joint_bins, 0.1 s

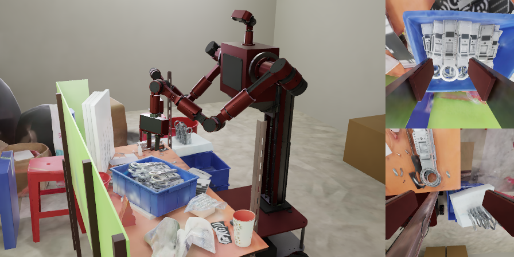R joints 127 -73 -84 -99 13 138 -6, 394 -433 166, 0 -2 -100, 0 -100 2, 92. L joints -132 -112 129 -74 -4 118 108, 567 145 230, 11 11 -99, -46 89 4, 49. Camera 940 1741 917, -32 -88 -34, -94 34 0

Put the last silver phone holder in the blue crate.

128 128 128 128 128 128 128 254 129 128 129 127 129 128 128 131
